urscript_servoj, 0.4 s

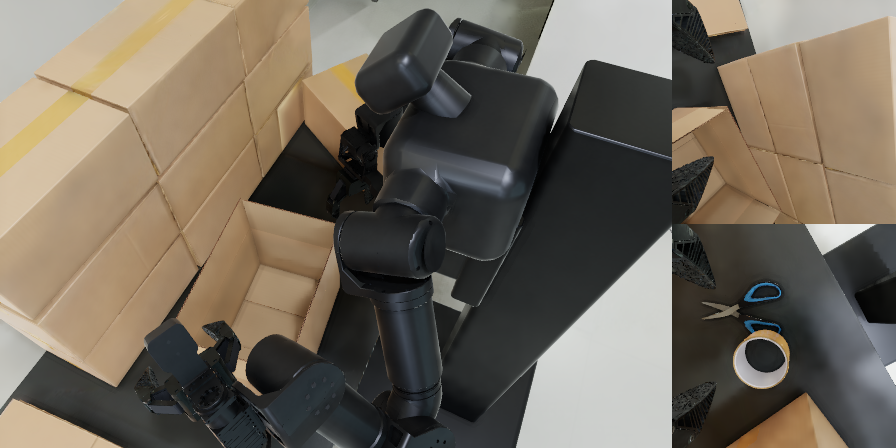R joints -11 -53 56 -127 55 0 77, 218 -135 123, 0 11 -99, 47 88 10, 95. L joints 23 26 71 -151 -5 75 -95, 272 443 466, 75 -31 -58, -38 -92 0, 95. Camera -87 583 1229, 25 -50 -83, -90 -43 -1
servoj([-0.1851, -0.9209, 0.9701, -2.2208, 0.9543, -0.0035, 1.3437]) # right
rq_move(0) # right
servoj([0.3977, 0.4503, 1.2386, -2.6328, -0.0799, 1.3037, -1.6649]) # left
rq_move(0) # left

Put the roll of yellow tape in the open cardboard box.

servoj([-0.1825, -0.8772, 1.0023, -2.2020, 1.0054, 0.0177, 1.3809]) # right
rq_move(36) # right
